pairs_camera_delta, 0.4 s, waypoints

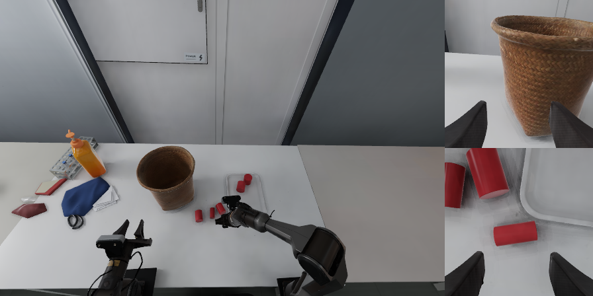R 44 327 817, -12 45 89, 98 -8 17, 56. L -323 276 665, -1 -62 78, 100 -1 0, 53. Camera 897, 3 -68 -73

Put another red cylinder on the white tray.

R: position x=-11 y=+29 z=+54 rotation rx=+0.1 ry=+0.2 rz=-0.2 grip=+15 | L: position x=+0 y=+0 z=+0 grip=+1
